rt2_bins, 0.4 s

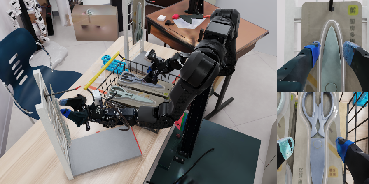R 275 -48 170, 73 9 -67, 12 -99 0, 61. L 371 391 346, 53 57 62, 73 -68 0, 33. Camera -96 742 965, 32 -62 -72, -89 -46 0

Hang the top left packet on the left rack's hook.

0 128 128 127 128 129 128 82 128 128 128 128 128 128 206
